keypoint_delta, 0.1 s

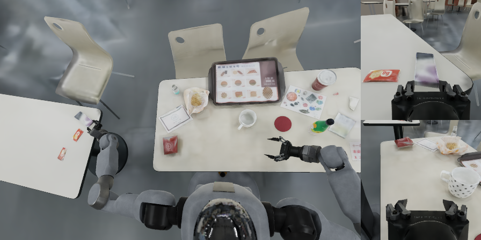R 234 1199 121, -75 62 23, 30 0 95, 79. L -844 1300 305, -73 46 50, 57 2 82, 52. Camera 1314, -17 96 23, 98 18 0

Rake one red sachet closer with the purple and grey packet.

R500500500499500496502500505 L499504498514501520487500481
